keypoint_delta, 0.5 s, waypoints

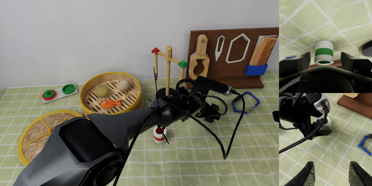R 294 354 281, -45 58 68, 84 1 55, 34. L 169 505 435, 41 72 56, -80 0 59, 66. Camera 539, -5 70 71, 100 7 0

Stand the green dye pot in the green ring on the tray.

R500500500500500500500500500 L500499502514498491488498510
